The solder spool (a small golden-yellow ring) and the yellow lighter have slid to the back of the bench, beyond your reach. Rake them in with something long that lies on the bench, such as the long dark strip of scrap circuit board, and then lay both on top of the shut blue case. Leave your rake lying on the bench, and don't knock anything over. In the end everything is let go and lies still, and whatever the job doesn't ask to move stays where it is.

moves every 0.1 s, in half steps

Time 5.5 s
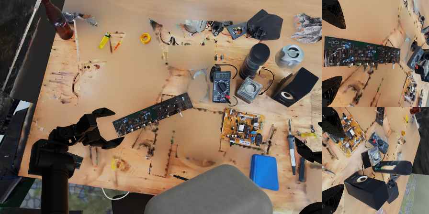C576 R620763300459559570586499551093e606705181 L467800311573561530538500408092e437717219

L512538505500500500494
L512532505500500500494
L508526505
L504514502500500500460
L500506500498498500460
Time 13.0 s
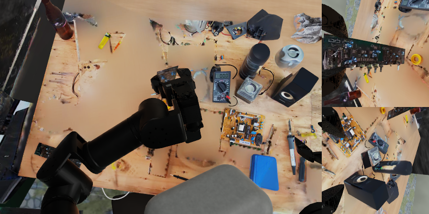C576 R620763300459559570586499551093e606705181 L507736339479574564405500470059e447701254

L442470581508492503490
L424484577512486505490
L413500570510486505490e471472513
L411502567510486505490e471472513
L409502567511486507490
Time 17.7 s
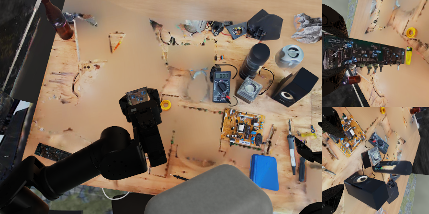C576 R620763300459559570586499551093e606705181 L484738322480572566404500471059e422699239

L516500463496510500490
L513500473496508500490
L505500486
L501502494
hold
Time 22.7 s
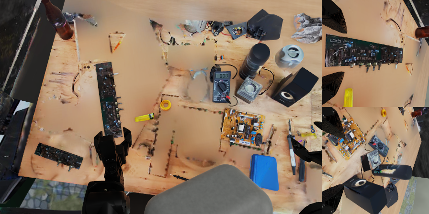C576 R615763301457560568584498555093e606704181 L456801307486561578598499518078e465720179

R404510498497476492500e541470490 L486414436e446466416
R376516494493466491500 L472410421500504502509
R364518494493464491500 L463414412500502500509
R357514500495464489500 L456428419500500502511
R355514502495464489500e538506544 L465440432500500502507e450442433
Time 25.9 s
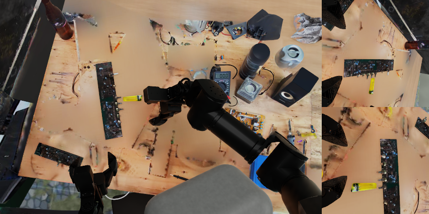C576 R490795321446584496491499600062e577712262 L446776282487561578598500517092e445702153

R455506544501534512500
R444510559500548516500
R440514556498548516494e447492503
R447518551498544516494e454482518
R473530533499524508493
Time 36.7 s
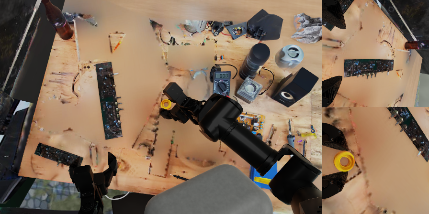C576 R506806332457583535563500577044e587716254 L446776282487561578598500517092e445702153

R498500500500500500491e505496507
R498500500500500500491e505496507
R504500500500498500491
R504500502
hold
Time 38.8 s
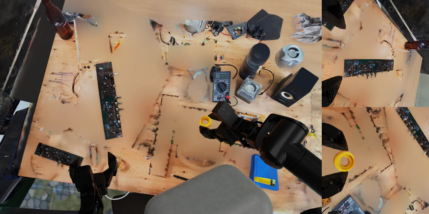C576 R544784308456582535563500578043e628703231 L446776282487561578598500517092e445702153

R621504418
R623506416
R623506414
R625508412
R625508412
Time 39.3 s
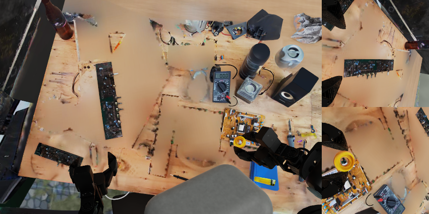C576 R574784289455582536563500578043e646679214 L446776282487561578598500517092e445702153

R627514412
R625516414e506436422
R597538433e494480441
R569560455
R530560479
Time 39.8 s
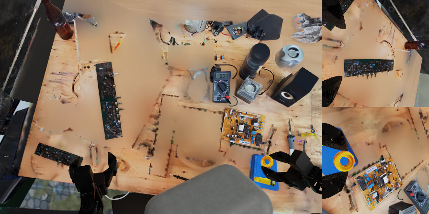C576 R597792274456583535562500578043e647669203 L446776282487561578598500517092e445702153

R511556491
R498540502
R498530502
R496514502
R496504500
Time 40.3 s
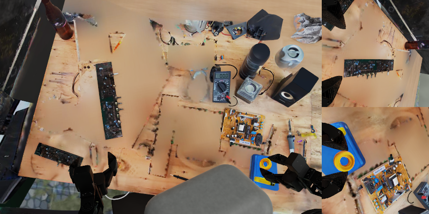C576 R597800274456583535563500578043e645676204 L446776282487561578598500517092e445702153

hold
hold
R498500500502500500514
R498500500502500500513
R500500498500502500510
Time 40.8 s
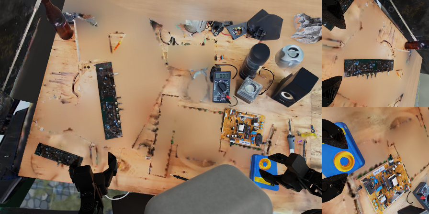C576 R597800274456583535563500578053e645675204 L446776282487561578598500517092e445702153

hold
hold
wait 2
R502482500
R504462496
R520436484500498500506
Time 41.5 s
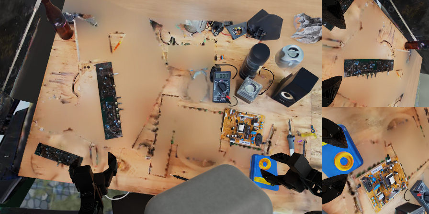C576 R598795273456582536563500577055e646671202 L446776282487561578598500517092e445702153

R533420473498498500506
R540426466498498498511
R540436466500500498509
R533456471500502498509
R524470482500500498505
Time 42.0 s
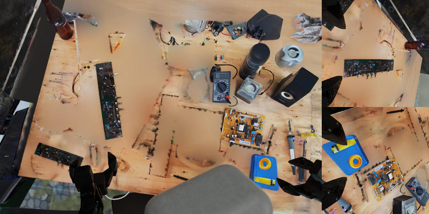C576 R606779266457583536563500578068e647656194 L446776282487561578598500517092e445702153

R509484493
R502494498
Re497504492
hold
hold
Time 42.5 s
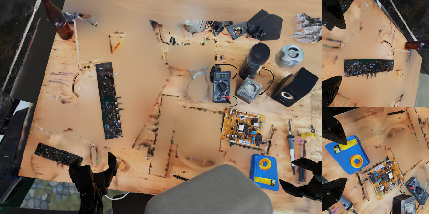C576 R607778266457583536563499578069e646654192 L446776282487561578598500517092e445702153

hold
hold
hold
hold
hold
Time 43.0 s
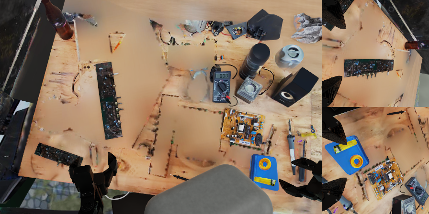C576 R607778266457583536563499578069e646654192 L446776282487561578598500517092e445702153

hold
hold
hold
hold
hold
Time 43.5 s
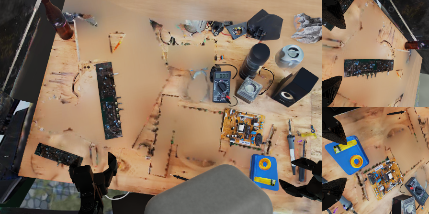C576 R607778266457583535563499578069e646654192 L446776282487561578598500517092e445702153

hold
hold
hold
hold
hold
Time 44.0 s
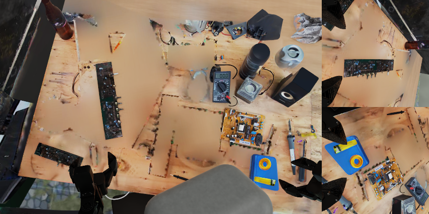C576 R607778266457583535563499578069e646654192 L446776282487561578598500517092e445702153

done
